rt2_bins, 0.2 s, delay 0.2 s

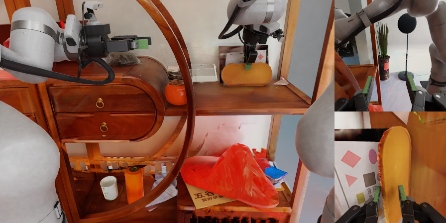R 731 -266 95, 33 0 -95, -95 0 -33, 30. L 354 102 252, 0 -100 0, -100 0 0, 56. Camera -325 -5 343, 91 8 -40, 7 -100 -5

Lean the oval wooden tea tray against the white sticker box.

0 128 128 132 128 128 128 168 128 128 128 128 128 128 89
